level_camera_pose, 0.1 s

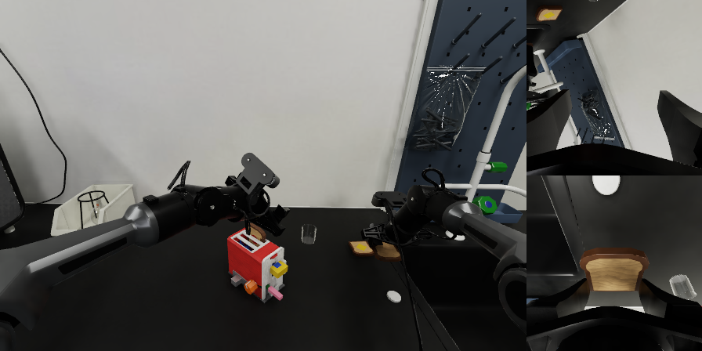R 325 423 544, 0 86 51, -100 0 1, 61. L 17 271 503, 59 31 75, -66 -35 67, 85. Camera 531, 0 39 92, 100 0 0
R581606386500586551400500501061 L504568376559531575434465567085

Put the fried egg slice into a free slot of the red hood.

R582601381503584554400500506020 L508565371562517576441446560086
